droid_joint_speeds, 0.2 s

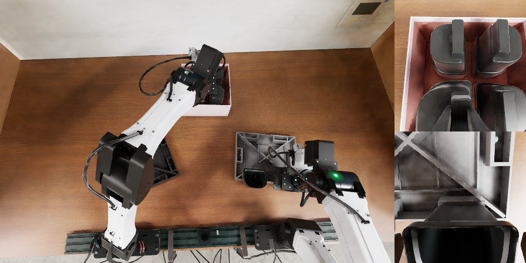R joints -9 56 32 -56 0 0, 168 -275 85, 16 -2 -99, -15 -99 0, 95. L joints -32 124 109 -40 -17 -24, 498 1 172, 61 -5 -79, -5 -100 2, 11. Camera 66 22 794, 37 -1 -93, -4 -100 -1

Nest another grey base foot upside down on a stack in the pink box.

[0.02, 0.00, 0.05, -0.05, 0.03, 0.07, 0.00, 0.00, 0.00, 0.00, -0.01, 0.00, 0.00, 1.00]
